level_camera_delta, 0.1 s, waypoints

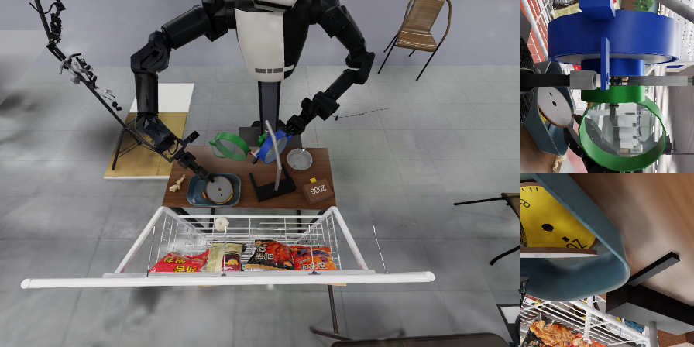R -230 846 398, 69 57 -44, 49 -82 -30, 26. L 79 784 567, -71 5 -70, -70 0 71, 11. Camera 953, 0 89 46, 100 0 0

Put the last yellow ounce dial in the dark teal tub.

R490490510500501500500 L500500500500500500489
